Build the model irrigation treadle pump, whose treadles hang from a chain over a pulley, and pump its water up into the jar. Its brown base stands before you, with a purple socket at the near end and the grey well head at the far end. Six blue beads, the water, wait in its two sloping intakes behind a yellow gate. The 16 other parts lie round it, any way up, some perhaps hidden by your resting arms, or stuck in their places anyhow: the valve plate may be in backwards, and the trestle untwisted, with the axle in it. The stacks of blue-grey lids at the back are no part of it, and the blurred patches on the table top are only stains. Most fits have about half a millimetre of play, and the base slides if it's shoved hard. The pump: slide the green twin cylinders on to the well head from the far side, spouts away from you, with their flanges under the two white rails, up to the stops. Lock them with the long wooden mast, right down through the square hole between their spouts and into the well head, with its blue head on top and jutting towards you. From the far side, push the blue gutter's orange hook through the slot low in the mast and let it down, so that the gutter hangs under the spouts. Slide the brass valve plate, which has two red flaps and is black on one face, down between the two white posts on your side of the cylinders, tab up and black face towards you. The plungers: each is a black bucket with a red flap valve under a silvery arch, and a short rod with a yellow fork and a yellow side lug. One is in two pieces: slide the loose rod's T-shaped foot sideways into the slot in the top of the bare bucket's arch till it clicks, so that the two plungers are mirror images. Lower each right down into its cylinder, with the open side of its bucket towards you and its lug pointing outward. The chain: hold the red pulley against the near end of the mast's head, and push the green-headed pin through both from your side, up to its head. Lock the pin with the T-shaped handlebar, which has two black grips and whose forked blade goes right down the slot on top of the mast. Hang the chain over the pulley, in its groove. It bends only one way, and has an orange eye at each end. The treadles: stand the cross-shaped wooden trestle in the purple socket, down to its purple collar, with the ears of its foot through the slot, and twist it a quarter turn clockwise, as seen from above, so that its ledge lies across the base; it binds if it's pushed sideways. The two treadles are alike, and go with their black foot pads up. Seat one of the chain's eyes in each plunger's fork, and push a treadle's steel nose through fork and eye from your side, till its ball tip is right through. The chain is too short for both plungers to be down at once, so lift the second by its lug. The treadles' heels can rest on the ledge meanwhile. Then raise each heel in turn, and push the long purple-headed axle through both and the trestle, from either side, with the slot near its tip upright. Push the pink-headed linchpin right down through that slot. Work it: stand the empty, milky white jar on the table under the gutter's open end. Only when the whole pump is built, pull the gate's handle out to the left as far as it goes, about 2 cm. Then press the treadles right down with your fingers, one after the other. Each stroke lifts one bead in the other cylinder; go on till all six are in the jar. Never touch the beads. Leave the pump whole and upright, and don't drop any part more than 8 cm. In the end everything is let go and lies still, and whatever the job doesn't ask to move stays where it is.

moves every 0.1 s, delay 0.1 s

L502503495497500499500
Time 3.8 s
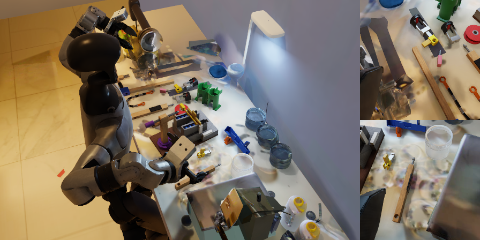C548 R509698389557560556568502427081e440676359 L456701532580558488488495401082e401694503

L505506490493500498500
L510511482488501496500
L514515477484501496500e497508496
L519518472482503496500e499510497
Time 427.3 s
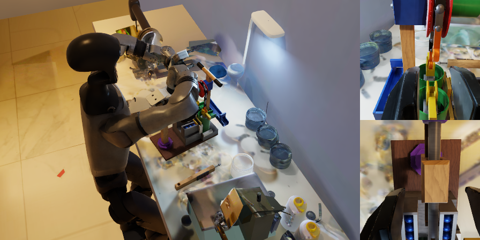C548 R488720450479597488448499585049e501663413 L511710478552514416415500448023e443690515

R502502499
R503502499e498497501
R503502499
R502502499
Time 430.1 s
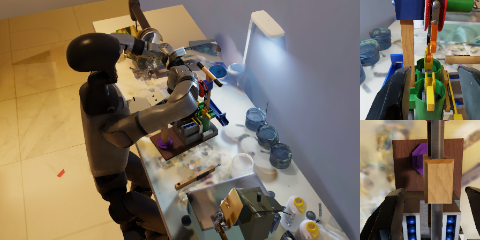C548 R488721450479597487449500586049e500663413 L509710481550515415414500449036e442689515

L500498503
L500499503
L500499503
L500498503
L500498502
L500499502
L501499502
L501499503
L500499502
L500499502
L500499502
L500498502
L500498502
L500499502
L501499502
L501499502
L500499502
L500499502
L500499502
L500499502
L500499502
L500499502
L500499501e499500500
L498502499e498502500
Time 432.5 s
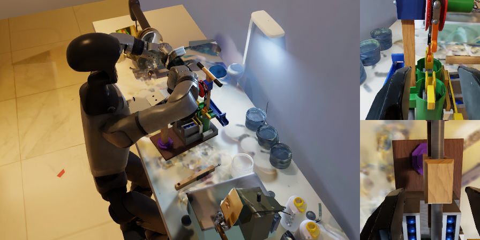C548 R488721449479597487449500586049e500663413 L509709481551515415414500448036e441689515

L495505496499501500500e497505500
L492509492498502500500e496507500
L489510489498503499500e495509500
L486511486497504499500e493512500
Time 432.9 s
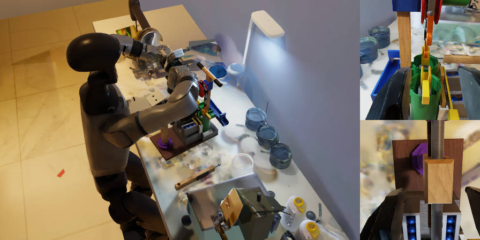C548 R488721449479597487449500586049e500663413 L507712481551513415415497448036e440691515

L483511485496505498500e491513500
L481510484496505497500e489514499
L479508484496504497500e487514499
L478506484496503496500e484513498
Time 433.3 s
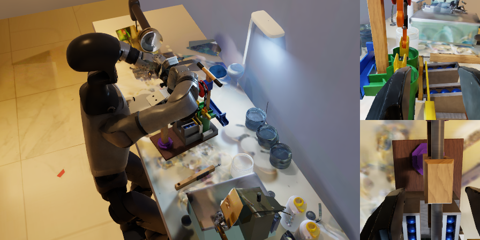C548 R488721449479597487449500586049e500663413 L500718476548508413413494451036e436696515

L477503484495503495500e483512497
L476502484495502494500e482512497
L476500485496501494500e480510496
L476498487496501494500e479508495
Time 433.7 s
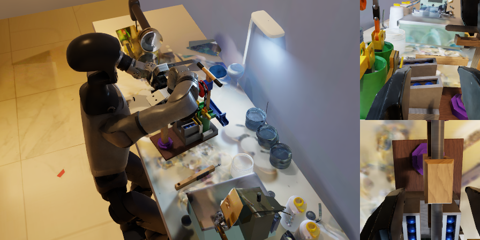C548 R488721449479597487449500586049e500663413 L492721472548500412413493452036e429701514

L476496488497501494500e478506495
L476494489497500494500e478504494
L477493490498499494500e478502494
L479492490498499494500e480500494
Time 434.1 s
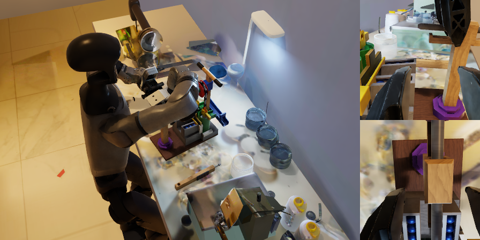C548 R488721449479597487449500586049e500663413 L484721469550494414414494450036e421703512

L481492491499500495500e482499494
L482493492500500496500e484498494
L484494493500500496500e486497495
L487494493500500496500e489498496
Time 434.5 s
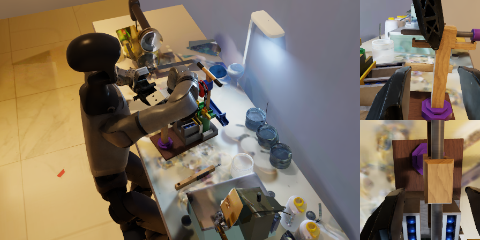C548 R488721449479597487449500586049e500663413 L477719468553491415415497447036e414702510

L490495493e491498496
L492497494e494499497
L494499495e497499499
L495500495
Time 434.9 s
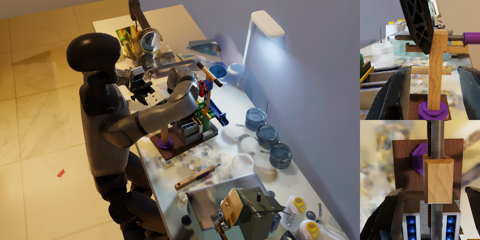C548 R488721449479597487449500586049e500663413 L475717467553490416416501446036e412702508

L496500495
L496501495
L496501495
L496502495
L496502495
L496502495
L495502495
L495502495
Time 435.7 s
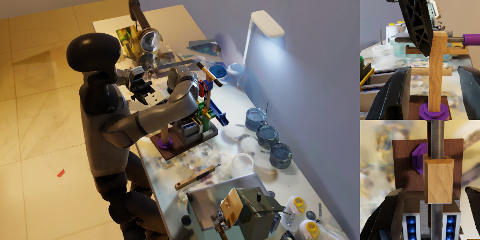C548 R488721450479597487449500586049e500663413 L475717467553490416415502447036e412702508

L497501496
L497501497
L497501497
L497501497
L497501497
L497501497
L498501498
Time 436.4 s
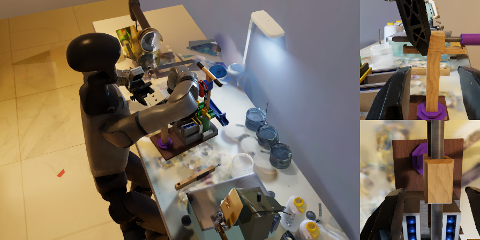C548 R488721450479597487449500586049e500663413 L475717467553490416415501447036e411701508

hold
hold
hold
R498505498499499502484
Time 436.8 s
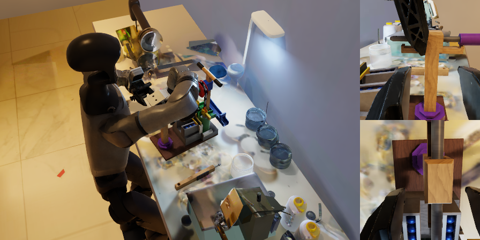C548 R488721450479597487449500586049e500663414 L474717466552490415415500447036e411701508

R496510497497499505484
R495513496496499506492
R496512496496499506500
R497507497497500504500
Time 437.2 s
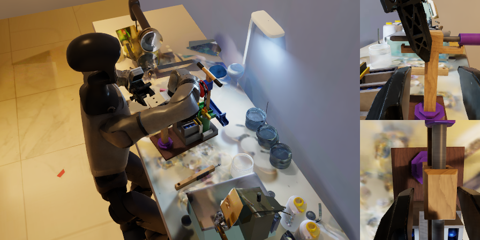C548 R487725449474595484448500586034e501665415 L474717466552490415415500447036e411701508

R497506498498500503500e499500506
R497506498498499503500e499499506
R497506498498499503500
R498506498498500504500
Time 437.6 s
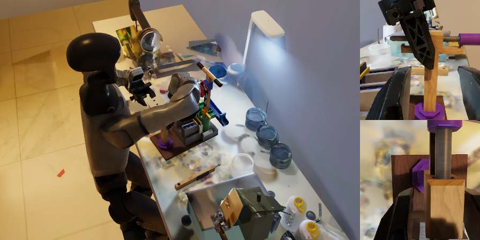C548 R486727448470593481447501585034e501667417 L474717466552490415415500447036e411701508

R497506498498500504500
R497506498498500504500
R498503498499500502465
R500501499499500501465
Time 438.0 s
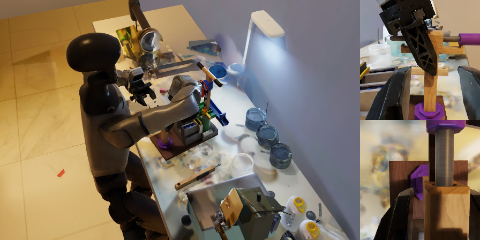C548 R484730447466592479448500585027e502669418 L474717466552490415415500447036e411701508

R500500499500500500481
R500500500500500500482
R500500499500500500482
R500500499500500500482
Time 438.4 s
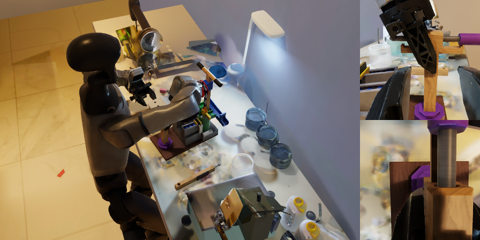C548 R485730447466591479448500585018e502669418 L474717466552490415415500447036e411701508

hold
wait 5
R500500500499503500490
R500500500499506500490
R499500500500511500490
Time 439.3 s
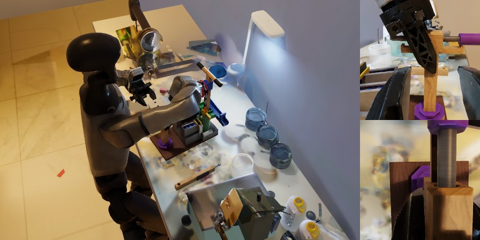C548 R485730447465591479449500586018e502669417 L474717466552490415415500447036e411701508

R499500500500515500490
R499500500500516500490
R499500501499516500490
R499500501499516501490
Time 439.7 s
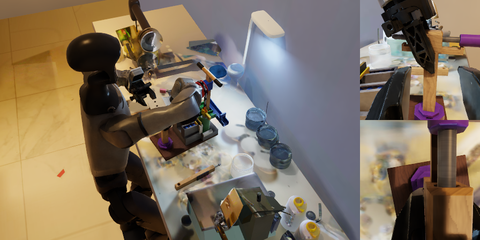C548 R484730447463592486464500593018e502667414 L474717466552490415415500447036e411701508

R499500501500517501490
R499500500500517500490
R499500500500517500490
R499500501499516500490
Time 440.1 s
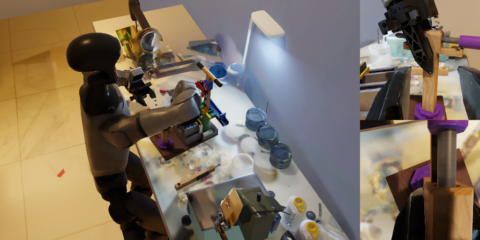C548 R484730447460592494484500599018e502665411 L474717466552490415415500447036e411701508

R499500501499516501490
R499500501500516501490
R499500500500517501490
R499500500500517500490
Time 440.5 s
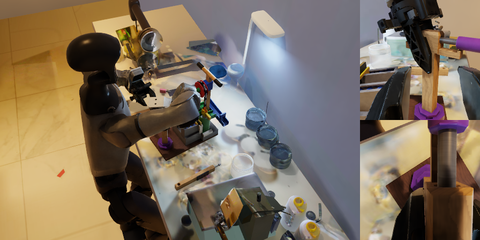C548 R484730448460591502504500600018e501663408 L474717466552490415415500447036e411701508

R499500501499517500490
R499500501499516501490
R499500501500516501490
R499500500500516501490
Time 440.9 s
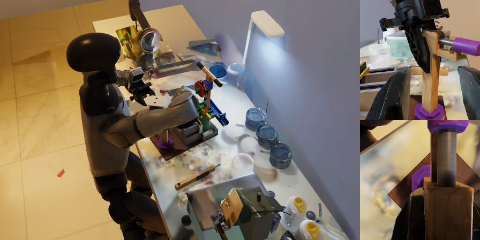C548 R484730448461592509524500597018e500661405 L474717466552490415415500447036e411701508

R499500500500517501490
R499500501500517501490
R499500501500516501490
R499500501499516500490
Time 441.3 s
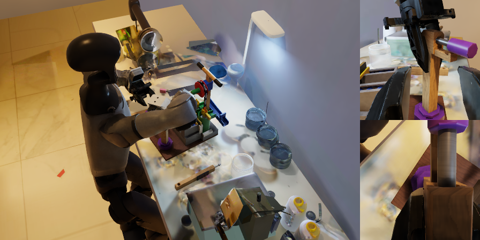C548 R484730448463591518543500590018e499660403 L474717466552490415415500447036e411701508

R499500500500516500490
R500500500500517501490
R500500500500517501490
R500500501500516501490
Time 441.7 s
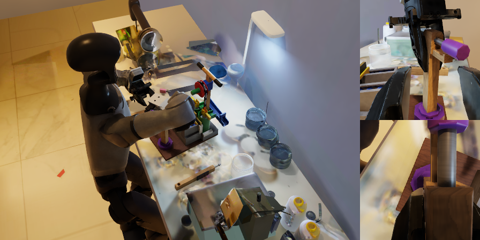C548 R485730448468591525560500580018e498658401 L474717466552490415415500447036e411701508

R500500501500516501490
R500500500500516501490
R499500500500517501490
R499500501500516500490
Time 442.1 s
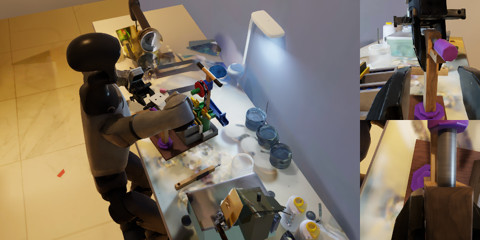C548 R485730448473591531574500567018e497657400 L474717466552490415415500447036e411701508

R499500501500516501490
R500500500500500500490
R500500500500500500490
hold
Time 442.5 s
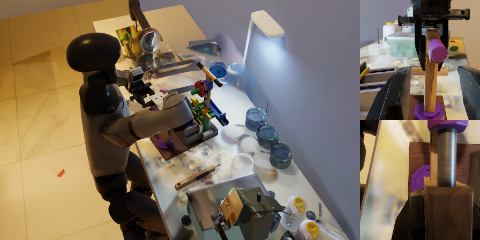C548 R485730449477591534582500557018e497657399 L474717466552490415415500447036e411701508

hold
hold
hold
R500500500500502500490
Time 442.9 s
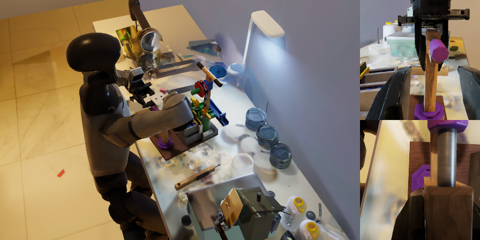C548 R485730449477591534582500557018e497657399 L474717466552490415415500447036e411701508

R500500501500503500490
R500500500500504500490
R500500500500504500490
R500500500500505500490
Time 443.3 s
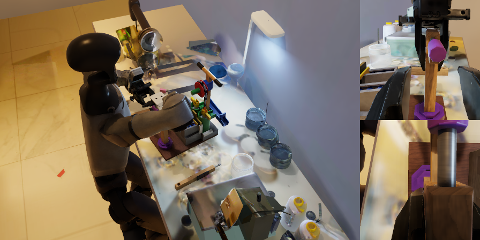C548 R485730449478591534584500554018e497657399 L474717466552490415415500447036e411701508

R500500500500505500490
R500500500500503500490
hold
hold
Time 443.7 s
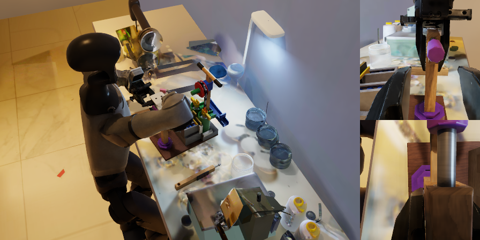C548 R485730449480591535586499551018e497656399 L474717466552490415415500447036e411701508

hold
R500500500500501500516
R500500500500501500516
R500500500500500500513
hold
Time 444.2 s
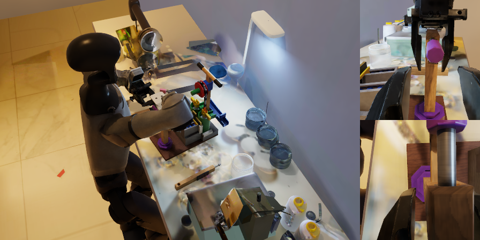C548 R485730449480591536587499550032e497656399 L474717466552490415415500447036e411701508

hold
hold
hold
R502490497
R503479495
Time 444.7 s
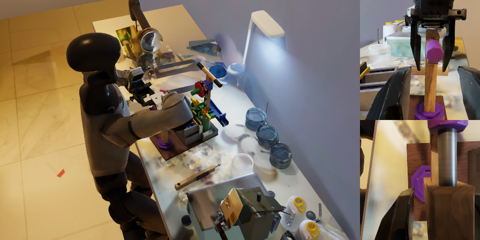C548 R485729449480591536587499549033e496656398 L474717466552490415415500447036e411702508

R504469492 L503499494500500500494
R501466490 L506498488500500500494
R503468491 L508498484
R506472492500500501500 L508499484
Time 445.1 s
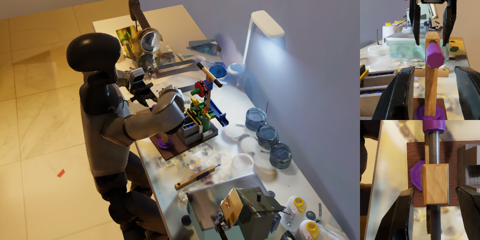C548 R487718446481591537587498550033e491652392 L476717464552490415415501448031e412702508

R511481495504499501500 L507500485
R516487497507498499500 L507500486
R520492499510497499505 L506499487
R524493499512497498505 L506499488
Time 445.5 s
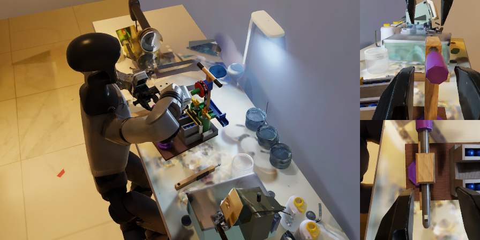C548 R490711445480588542586496550034e488653385 L479716459552490415415501448030e414705508

R531494498516496498511 L504499492
R536494498519495497509 L502500496
R540497498521494496515
R541498498522493495511
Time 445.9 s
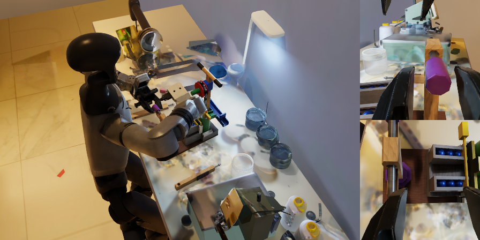C548 R501709444478578559585486550048e489660379 L480716457552491415415500448030e415707508

R541502498522493495509
R539503498521494495500
R527500500516495495500
R522498501514496495500
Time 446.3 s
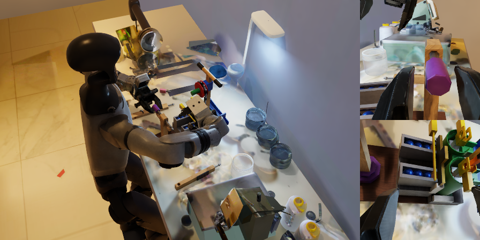C548 R514713442476563574582473550059e494668379 L480716457552490415415500448030e415707508

R519498502513497496500
R518501502512497497500
R517498502511498497500
R511495502507499497500
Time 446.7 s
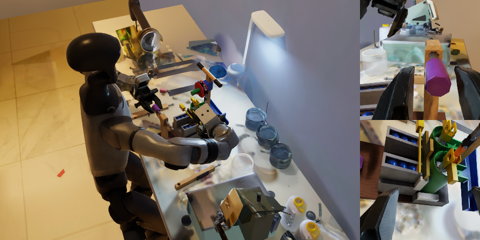C548 R520715442474554580580465549059e498674382 L480716457552490415415500448030e415707508

R509495502506500497500
R507498501505499498500
R508499501505499499500
R508498502505499499500
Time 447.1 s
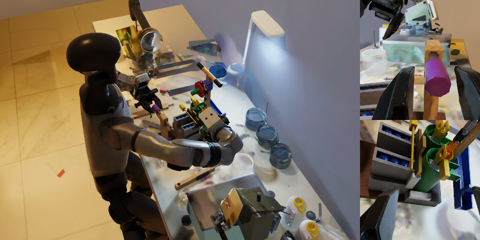C548 R523716442474550582579462548059e500678384 L480716457552490415415500448030e415707508

R507497502505500498500
R507498501505500498500
R507498501505500499500
R505497501504500499500
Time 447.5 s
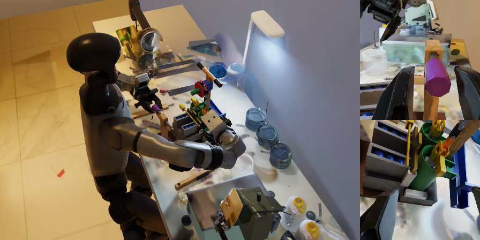C548 R525717442473547584578459547059e501681385 L480716457552490415415500448030e415707508

R504495501503500499500
R502496501
R502497501
R501497501
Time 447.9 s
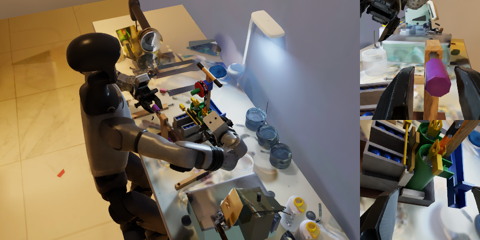C548 R526717442473545585578458547059e501682386 L480716457552490415415500448030e415707508

R501497501
R501497502
R501497502
R501497501
R501497501
R501497501
R501497501
R501497501
R501497501
R501497501
R501498501
hold
